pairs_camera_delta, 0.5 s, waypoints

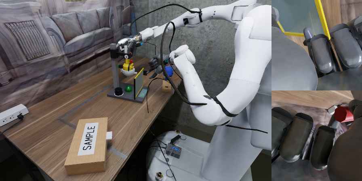R -115 -260 1009, -24 95 -21, 94 17 -30, 17, tips -40 -147 234, -39 -176 234, -13 -141 136, 7 -140 130, 21 -146 122. L 86 -105 920, -79 56 23, -23 -62 75, 47, tips -65 142 221, -64 200 221, -25 149 130, -6 151 126, 10 156 118. Camera 546, 0 -86 -51

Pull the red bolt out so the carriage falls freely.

R: position x=+1 y=-1 z=+2 rotation rx=+0.1 ry=-0.1 rz=-0.1 grip=-17 | L: position x=+0 y=+0 z=+0 rotation rx=+0.0 ry=+0.1 rz=+0.0 grip=+3 thumb thumb_x=+0 thumb_y=+0 thumb_z=+0 index index_x=+0 index_y=+0 index_z=+0
